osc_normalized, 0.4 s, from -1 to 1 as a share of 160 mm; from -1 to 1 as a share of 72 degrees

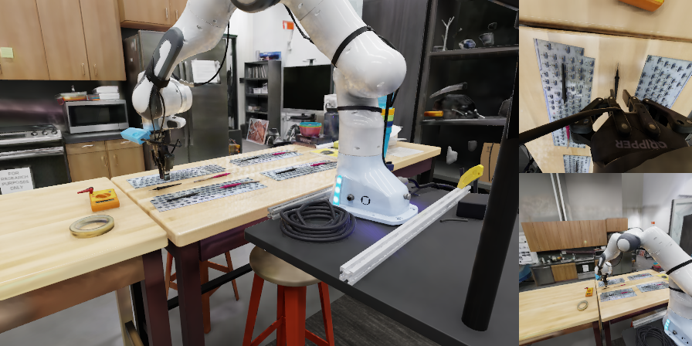R 551 289 45, 1 -4 -100, 100 1 1, 26. Camera -413 720 358, 71 -64 -29, -67 -74 -1

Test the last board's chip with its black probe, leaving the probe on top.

[0.001, 0.001, 0.004, -0.003, 0.000, 0.000, 0.40]
